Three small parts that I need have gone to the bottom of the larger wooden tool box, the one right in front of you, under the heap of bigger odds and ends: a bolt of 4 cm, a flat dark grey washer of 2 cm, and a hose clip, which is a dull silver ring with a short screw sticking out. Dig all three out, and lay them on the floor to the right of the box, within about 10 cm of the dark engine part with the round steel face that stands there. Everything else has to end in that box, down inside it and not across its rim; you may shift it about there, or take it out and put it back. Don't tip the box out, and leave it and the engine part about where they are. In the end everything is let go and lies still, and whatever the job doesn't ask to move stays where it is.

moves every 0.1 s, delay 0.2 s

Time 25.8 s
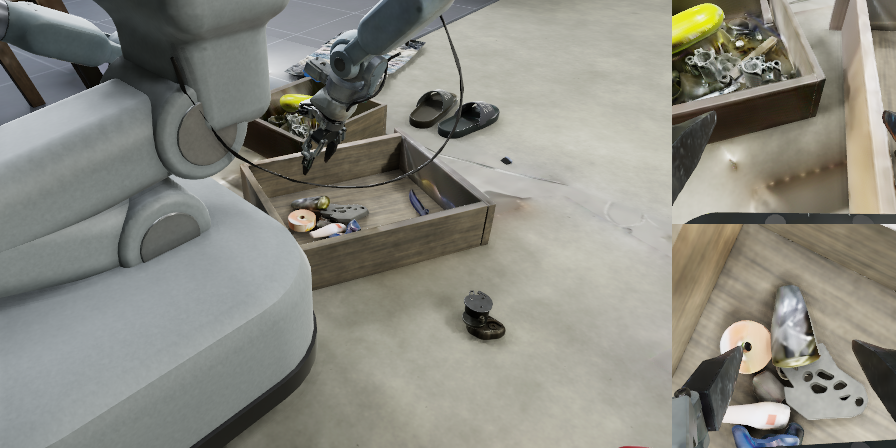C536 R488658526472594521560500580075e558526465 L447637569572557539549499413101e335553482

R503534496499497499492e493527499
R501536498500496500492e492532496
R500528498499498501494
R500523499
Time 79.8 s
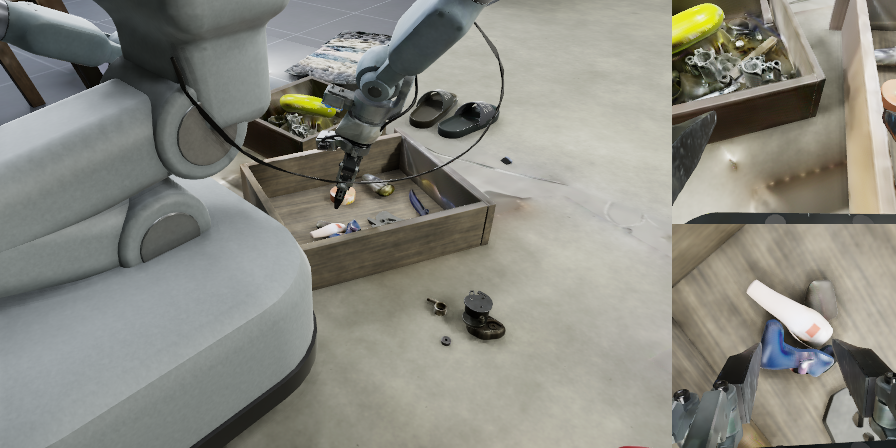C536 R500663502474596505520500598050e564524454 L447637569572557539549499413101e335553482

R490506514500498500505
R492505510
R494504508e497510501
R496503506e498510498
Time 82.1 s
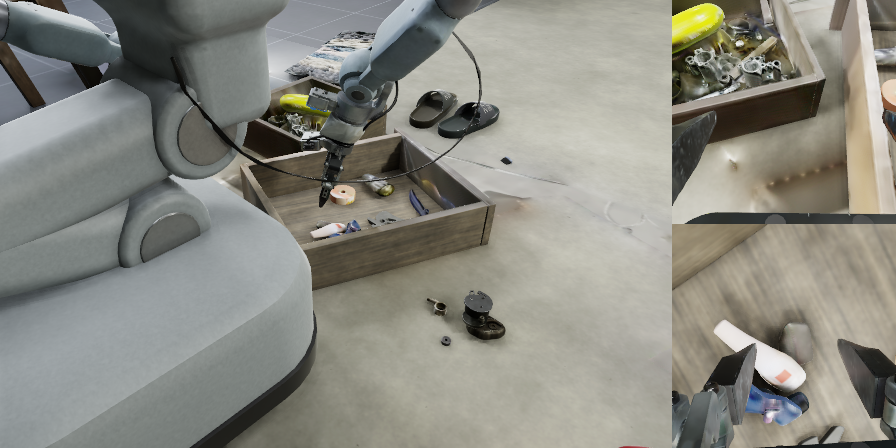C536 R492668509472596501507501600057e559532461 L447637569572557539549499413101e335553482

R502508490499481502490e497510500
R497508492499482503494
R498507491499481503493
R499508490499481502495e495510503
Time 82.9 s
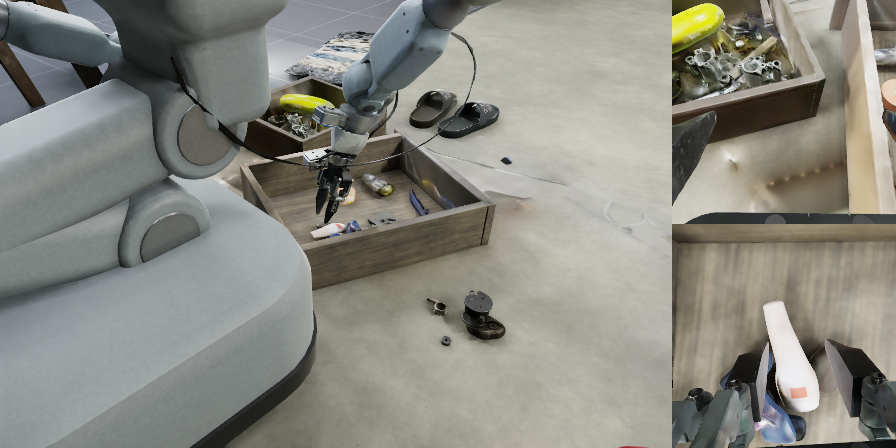C536 R492674499470593480448501586038e554538466 L447637569572557539549499413101e335553482

R499518493499488501500e492525495
R495525496499497502500
R498520498
R499512500
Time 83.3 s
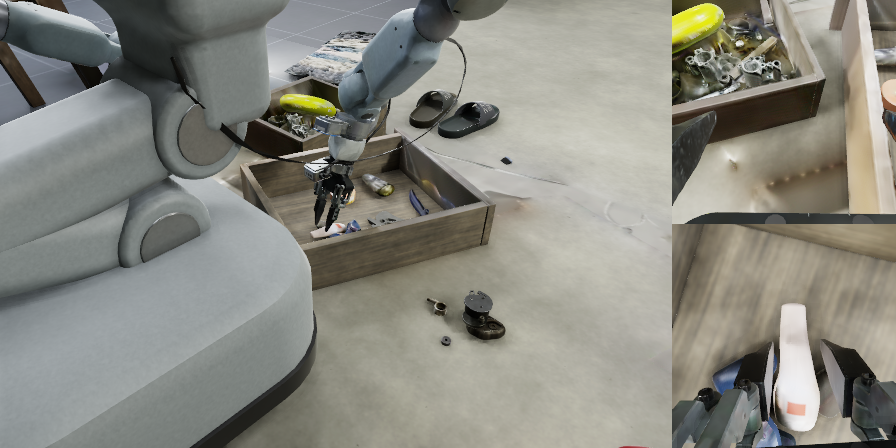C536 R492681497472592475434500575034e551544467 L447637569572557539549499413101e335553482

R500505500500499500467e500512491
R499501499500499500467e501510491
R496499501500501501476
R497500500500500500476
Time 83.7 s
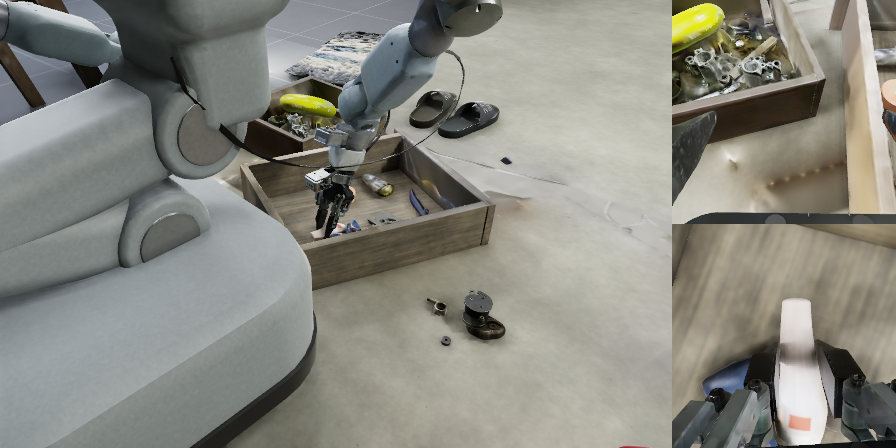C536 R492684497472593474433501575025e549549465 L447637569572557539549499413101e335553482

R498500500500500500476
R497484501
R497468501
R497462514502502499490e513486491
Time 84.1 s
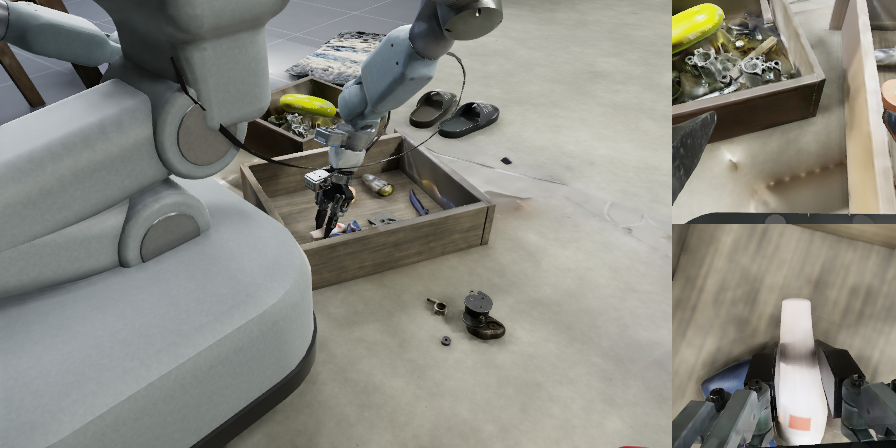C536 R491682496472592474434501575025e550548464 L447637569572557539549499413101e335553482

R494464522503504497490e509491493
R485467531504505497490
R483470535505506496490
R490482523503503498490e498500504
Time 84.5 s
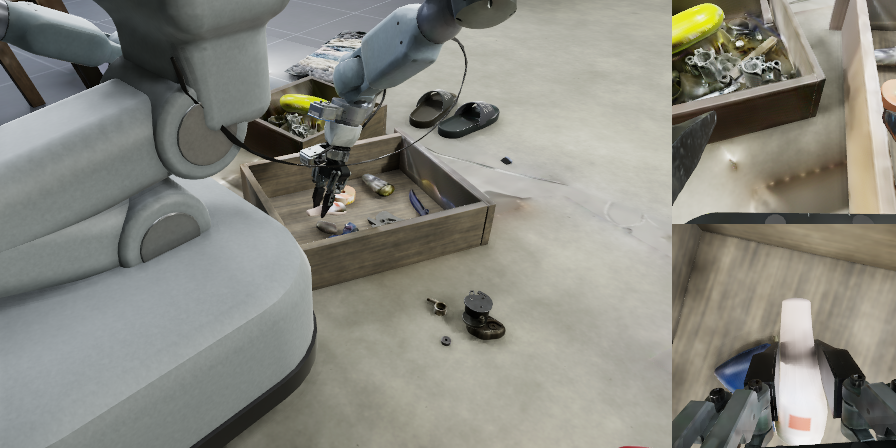C536 R489668503474594478438502578025e553544463 L447637569572557539549499413101e335553482

R497493507e499504498
hold
hold
hold
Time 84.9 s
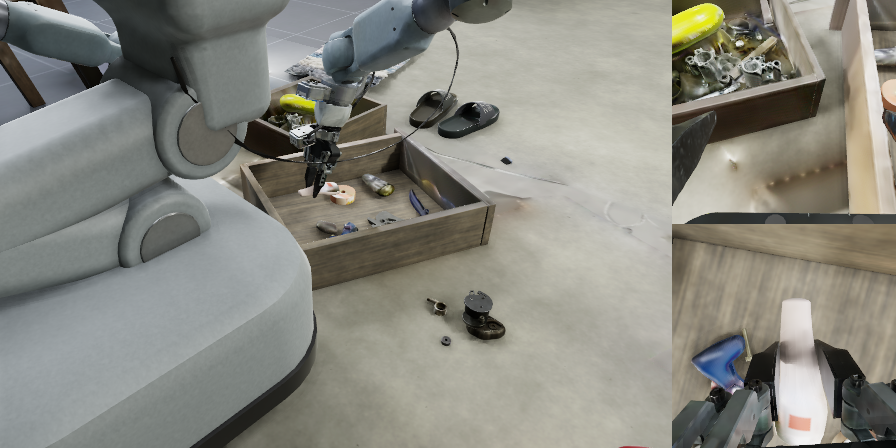C536 R486664509475595481440501580025e552543465 L447637569572557539549499413101e335553482

R495503515502503497490
R489506528503506495490
R485506527503505497490
R489512525503506496490e484523504
R490518527504507495490e480529503
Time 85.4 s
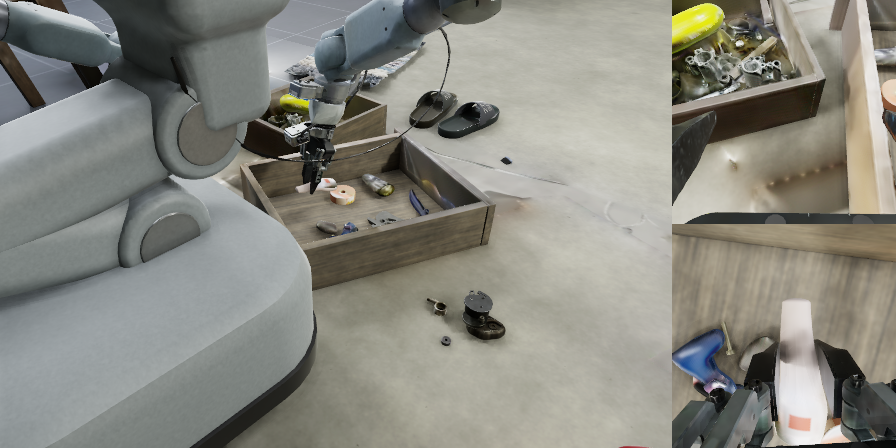C536 R484665515479596484444501583025e549545468 L447637569572557539549499413101e335553482

R485515519502506498490
R492519511
R498524506
R499525502e486524494
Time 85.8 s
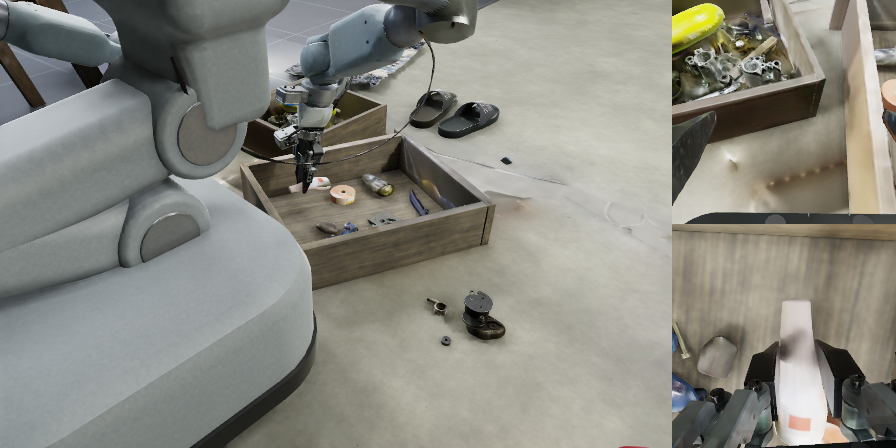C536 R480672525483598490451500587025e541554470 L447637569572557539549499413101e335553482

R499515500e491521490
R496511499
R499511500
R500512499
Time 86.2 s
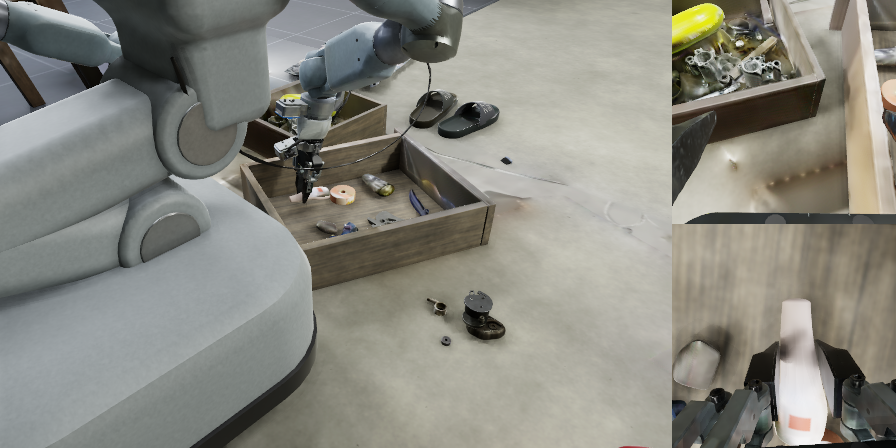C536 R480679526483598490451500587025e537561469 L447637569572557539549499413101e335553482

R499511499e493513494
R499509499e493514492
R497508499
R499508499
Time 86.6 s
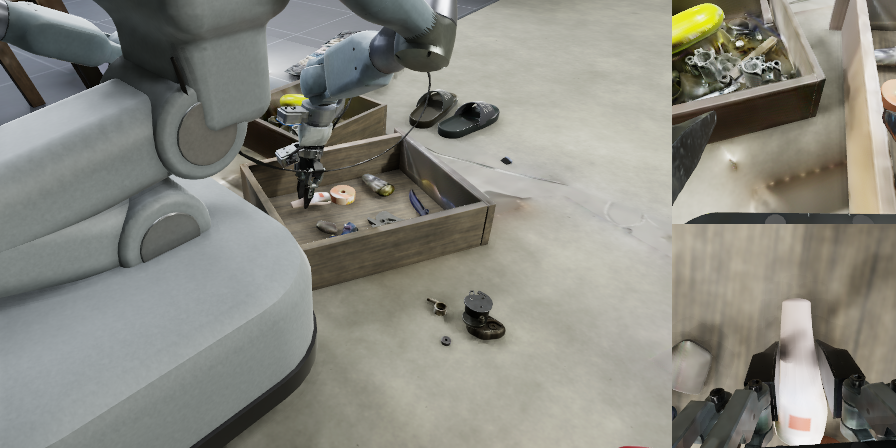C536 R480684526483598490450500587025e535564468 L447637569572557539549499413101e335553482

R499507500
R498505499
R499503499e497508494
R499502499e498507494
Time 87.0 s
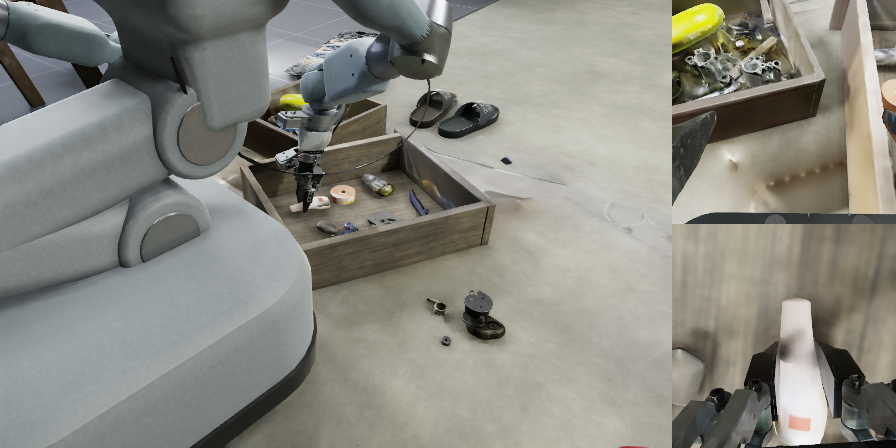C536 R480686526483598490451500587025e533566467 L447637569572557539549499413101e335553482

R497501499
hold
hold
hold
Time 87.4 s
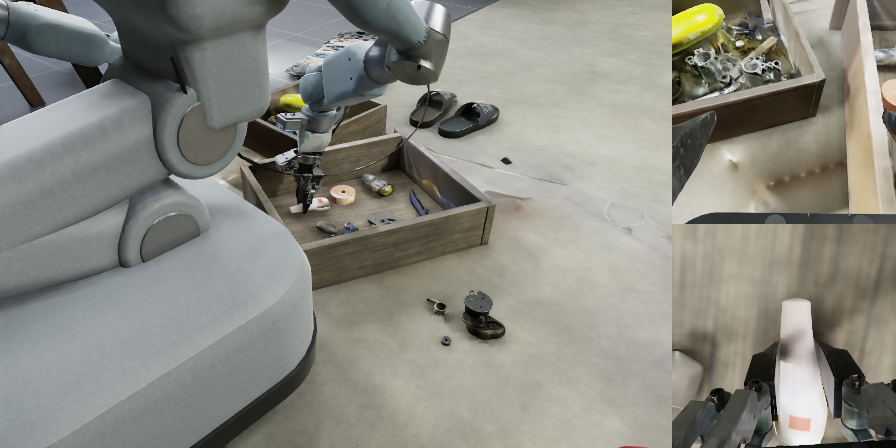C536 R479687526483598490451500587025e532568466 L447637569572557539549499413101e335553482

hold
hold
hold
R501500500500500500516
R501500500500500500516
R501500500500500500514
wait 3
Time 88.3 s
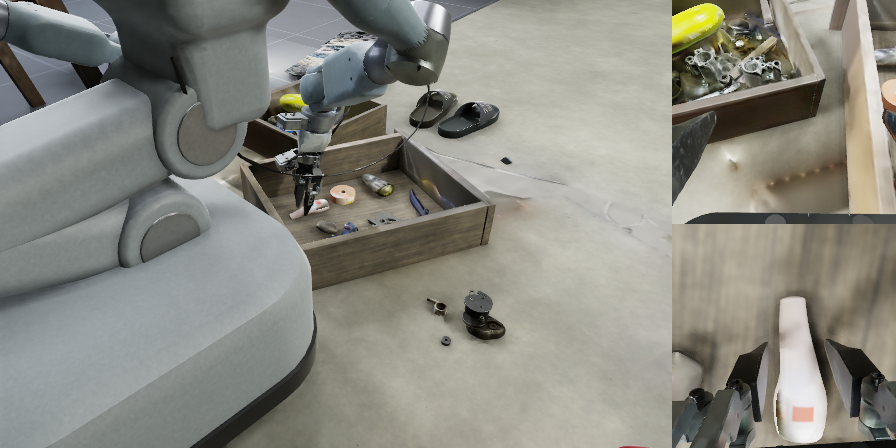C536 R479687526483598490451500587040e533567466 L447637569572557539549499413101e335553482

hold
R501478499
R501456498
R509455489501496501500
R515465475500492503500
R521484467499492502494e527492472
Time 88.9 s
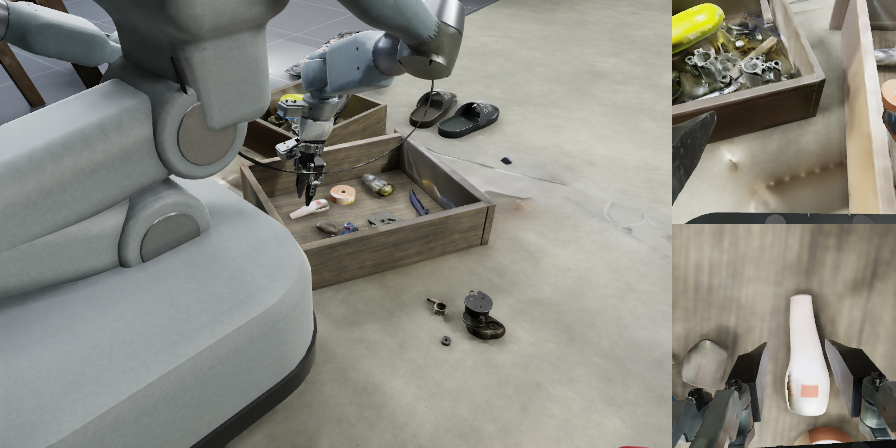C536 R481677524483598489450501587040e538564463 L447637569572557539549499413101e335553482

R518495471499493502494e519496474
R513500473499495503500
R508500483499497502500
R508500485499497501500
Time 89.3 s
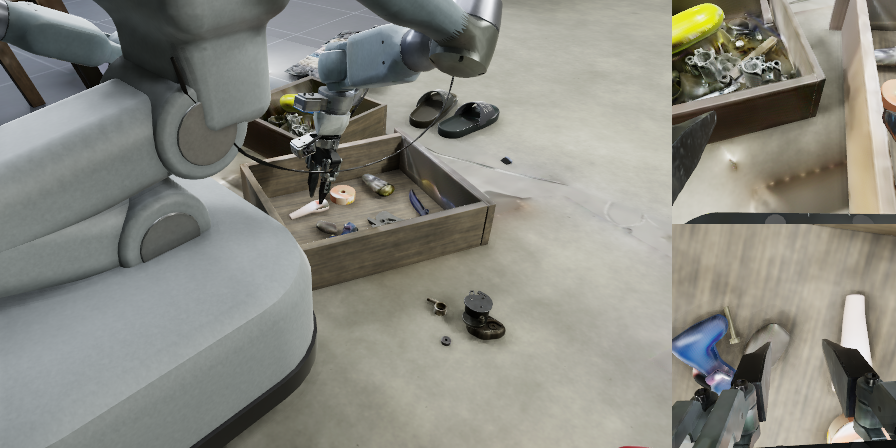C536 R490671511481597486441500581035e549560454 L447637569572557539549499413101e335553482

R508500486500496501500
R509501485500497500500
R506500488499497500500
R504500491
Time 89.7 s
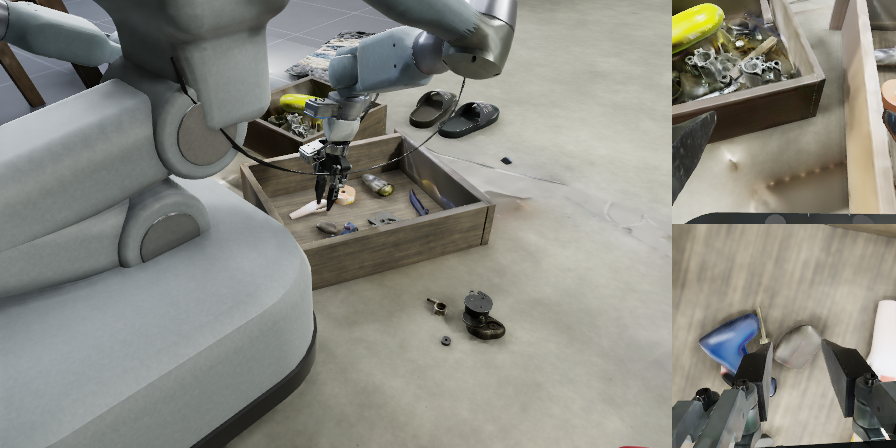C536 R494671505481597484438500579035e552559449 L447637569572557539549499413101e335553482

R504500493500498501500
R504500492
R504500493
R503501493499498500500
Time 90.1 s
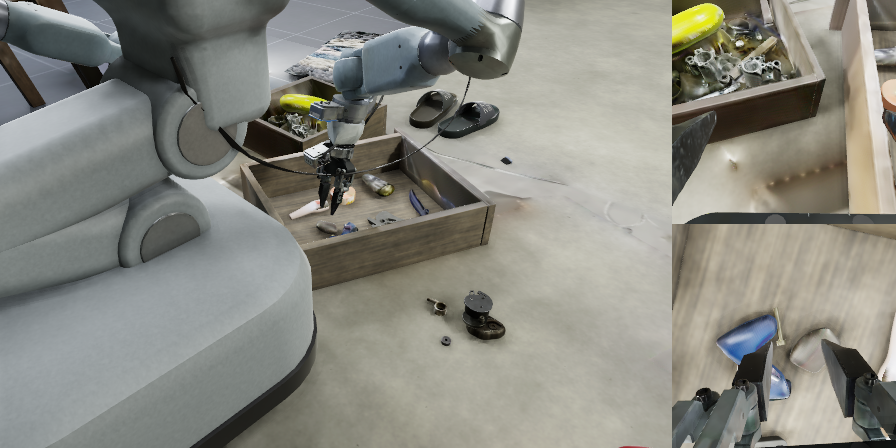C536 R496671502480597483436500577035e554558447 L447637569572557539549499413101e335553482

R502501494
R502500496
R501500498
hold
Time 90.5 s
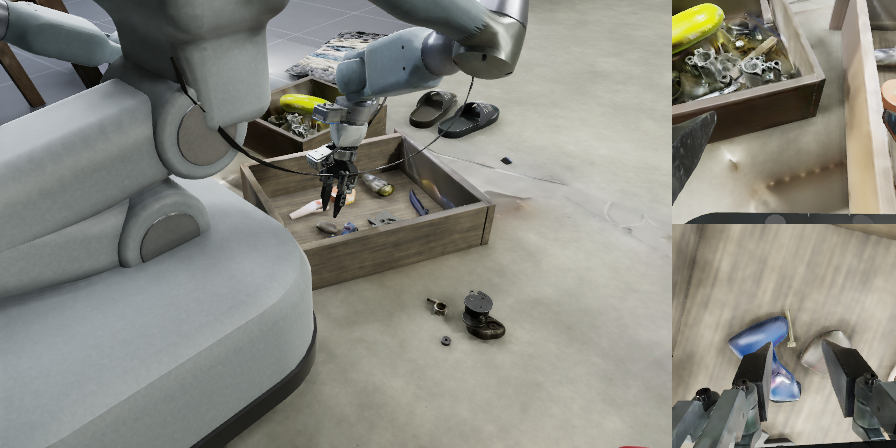C536 R497671500480596482435500576035e554557445 L447637569572557539549499413101e335553482

hold
R494513494500499500483
R488525488500498500483
R482532482499497501488
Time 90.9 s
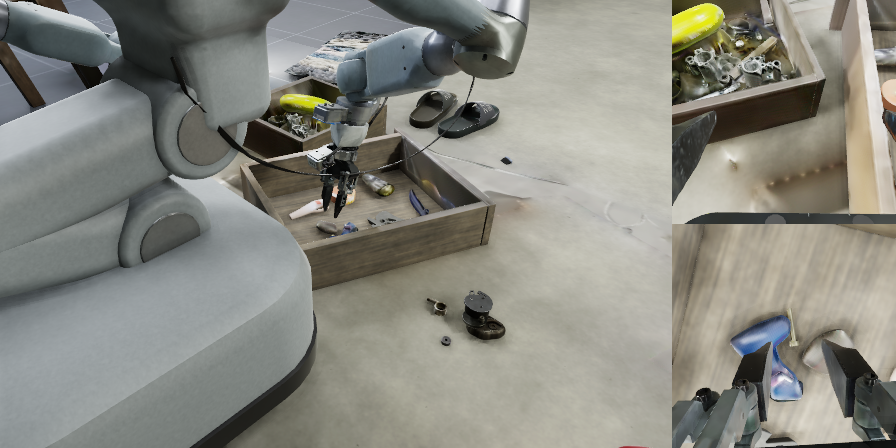C536 R497672500481597483435500576030e554558445 L447637569572557539549499413101e335553482

R489520489
R494520494
R497527498
R496523494
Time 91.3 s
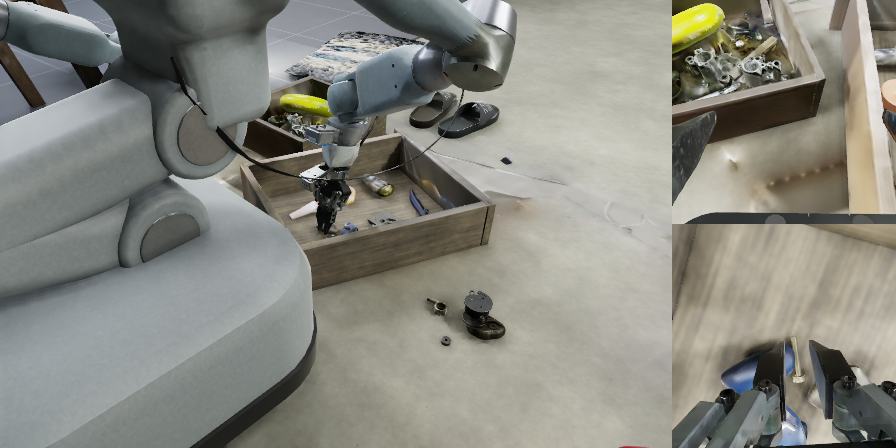C536 R493682497480597483433500574018e550563445 L447637569572557539549499413101e335553482

R498513496e493510496
R501506502e495507497
R501503504
R502501503500501500483
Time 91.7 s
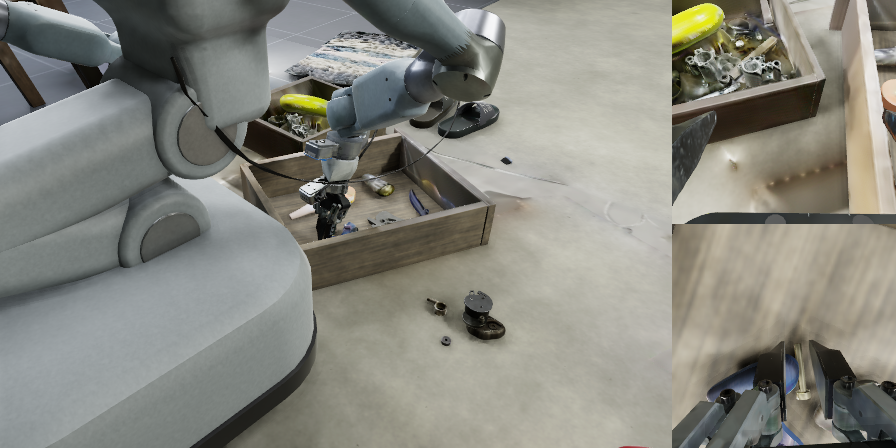C536 R492689495480596482433500574018e548566445 L447637569572557539549499413101e335553482

R500500502501500500483
R499500501501500500491
hold
hold
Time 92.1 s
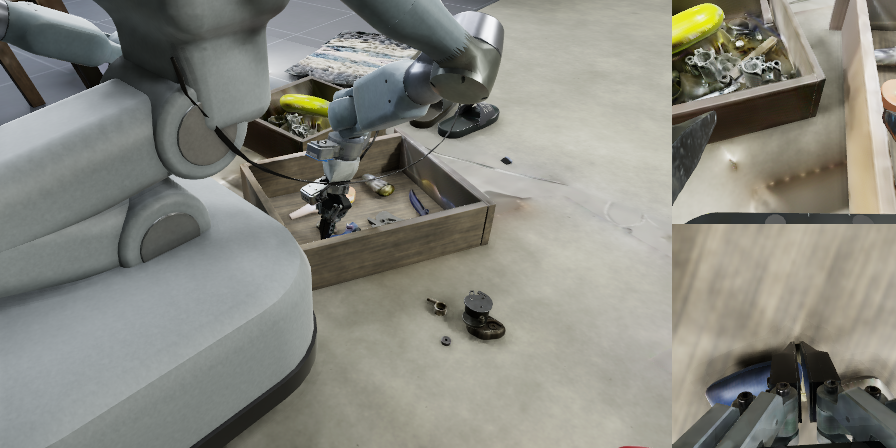C536 R493689496481596482433500574005e547566445 L447637569572557539549499413101e335553482

hold
R499483500
R499465500
R500455505
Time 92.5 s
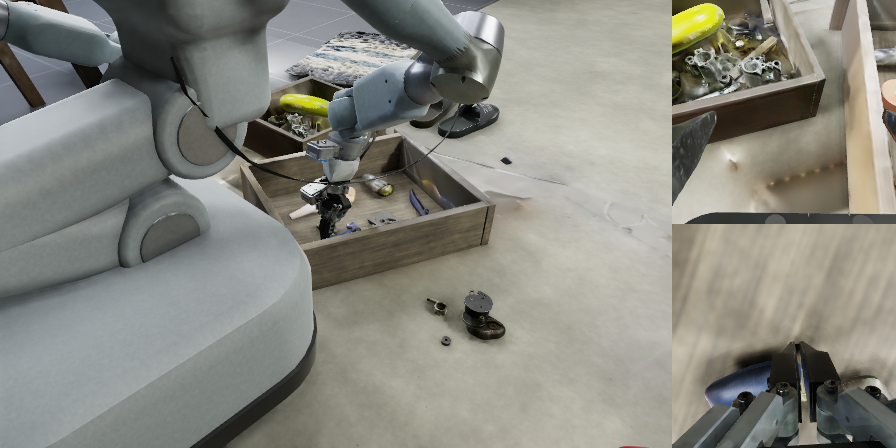C536 R493687495480596482433501574005e549565445 L447637569572557539549499413101e335553482

R499454505
R505456497501503500496
R510457490501506500496
R519462479500511500496
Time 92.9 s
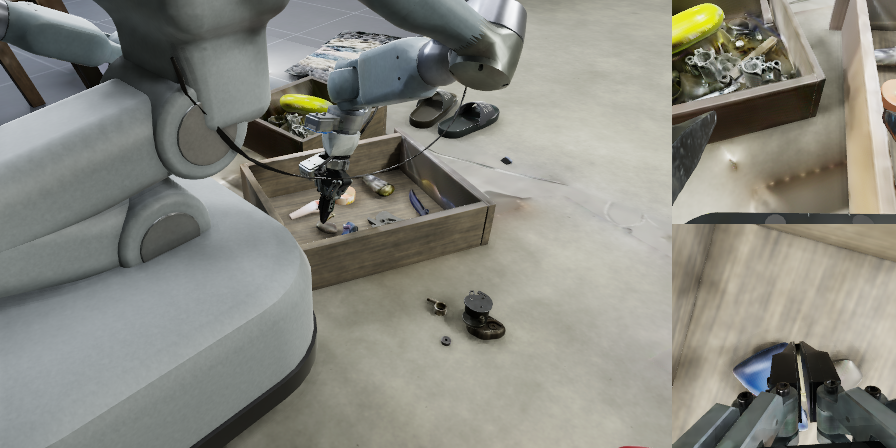C536 R493669495480596482435500576005e555558439 L447637569572557539549499413101e335553482

R523466474501514500496
R516481483501508500496
R502492496
R497498502
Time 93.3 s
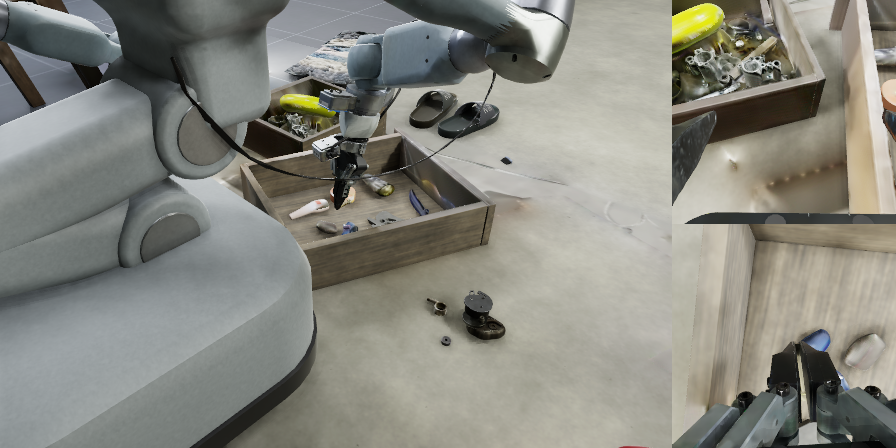C536 R502657486478597485447501585005e562552428 L447637569572557539549499413101e335553482

R500499502
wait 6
R509500489500503500496
R519500477500506500496
R524500470499508500496
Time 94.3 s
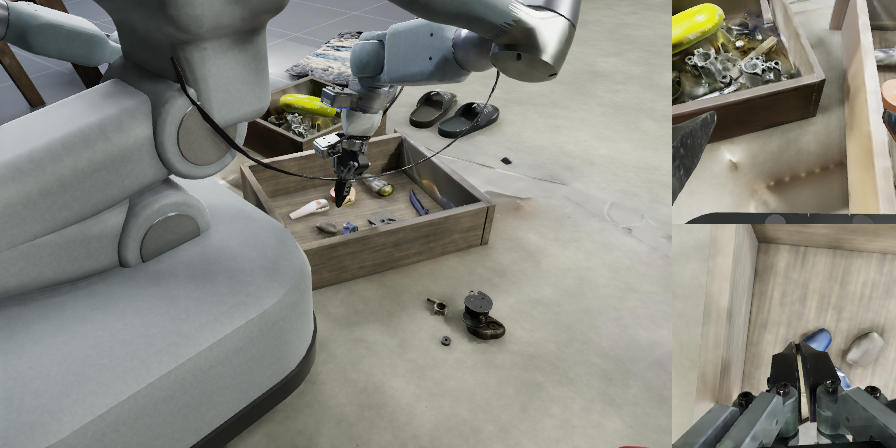C536 R502657485477596487448499585005e563550423 L447637569572557539549499413101e335553482

R521500470499507500496
R520501470500507500496
R520501471500507500496
R520504469499507500496
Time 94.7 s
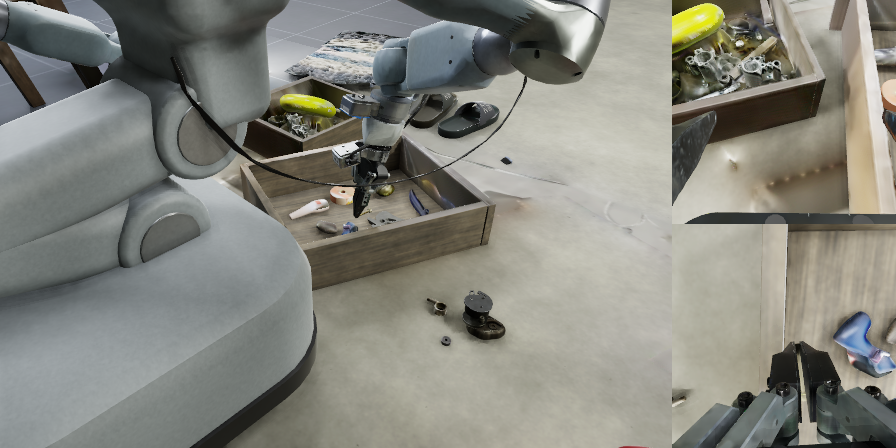C536 R512657474476597489458500591005e565545409 L447637569572557539549499413101e335553482

R520507470499506500496
R520509469499506501496
R520512470499506501496
R522515469499506500496
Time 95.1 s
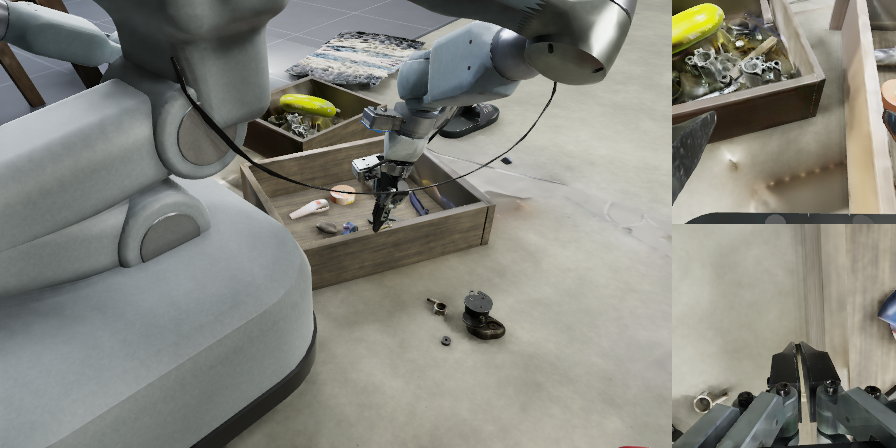C536 R521658464475596492466499594005e564540396 L447637569572557539549499413101e335553482

R520515470499506500496
R520516469498506500496
R520517470499506500496
R521517470499506499497e492498480
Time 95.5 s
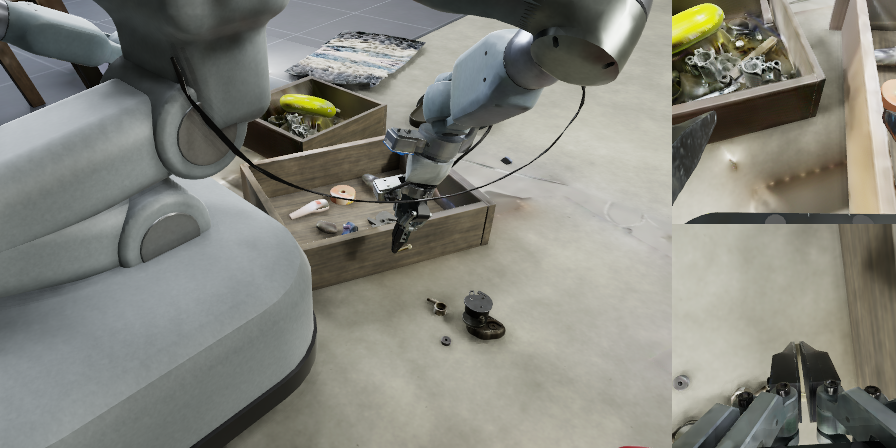C536 R530664454474596494474499597005e562537387 L447637569572557539549499413101e335553482

R520518469498506499496e492500483
R519519473499507500497
R520519473499506500497
R518525475499505500497
